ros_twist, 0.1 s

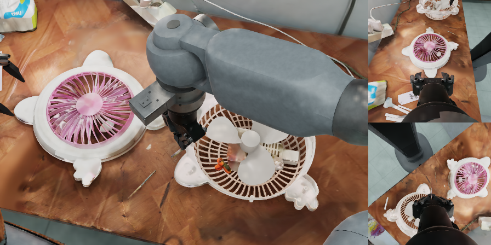R 408 6 122, -1 0 -100, 46 89 -1, 3. L 409 393 59, 13 -41 -90, -96 -29 0, 86. Camera 16 -161 986, 45 19 -87, 39 -92 0

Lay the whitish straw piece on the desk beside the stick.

right_twist: {linear: {x: -0.146, y: 0.056, z: -0.007}, angular: {x: -0.06, y: 0.01, z: 0.37}}
right_gripper: {position: 0.000}
left_twist: {linear: {x: 0.000, y: 0.000, z: 0.000}, angular: {x: 0.00, y: 0.00, z: 0.00}}
left_gripper: {position: 0.086}
